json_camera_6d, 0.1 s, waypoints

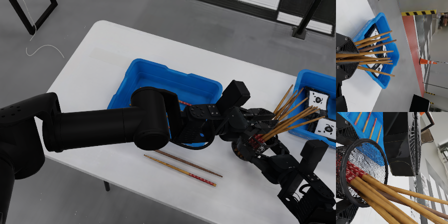R 240 70 800, -35 -56 75, 91 -1 41, 86. L 267 21 720, 91 -3 42, 28 78 -55, 16. Camera 835, 0 -46 -89
{"right": {"position": [0.240, 0.070, 0.800], "rotation": [0.223, -0.828, -0.514, 0.911, -0.012, 0.413], "gripper": 0.086}, "left": {"position": [0.267, 0.021, 0.720], "rotation": [0.312, -0.619, -0.720, 0.278, 0.785, -0.554], "gripper": 0.016}}

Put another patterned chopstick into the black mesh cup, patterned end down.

{"right": {"position": [0.241, 0.069, 0.800], "rotation": [0.216, -0.823, -0.525, 0.915, -0.017, 0.403], "gripper": 0.045}, "left": {"position": [0.217, 0.026, 0.706], "rotation": [0.287, -0.747, -0.599, 0.410, 0.661, -0.628], "gripper": 0.017}}
